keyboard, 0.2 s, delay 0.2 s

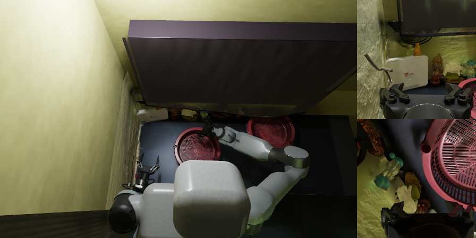R 118 1394 492, -42 76 49, -45 30 -84, 88. L -178 1335 286, 19 26 95, 98 1 -19, 89. Camera 1540, -1 93 36, 100 1 0

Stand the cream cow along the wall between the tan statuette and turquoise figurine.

R> d1 r1 s4
